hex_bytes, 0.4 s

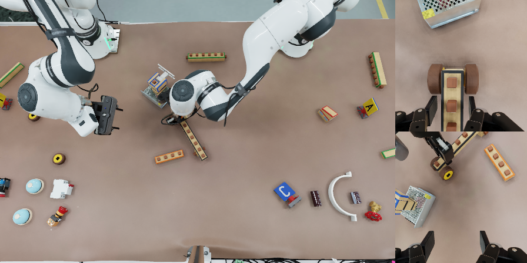R -325 836 366, 32 92 23, -18 30 -94, 68. L -91 979 422, -9 98 15, 86 0 51, 48. Camera 1038, -2 94 35, 100 2 0

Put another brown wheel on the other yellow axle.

5D497A7F175478DA1F05A7F18036DB8007F17FF75E
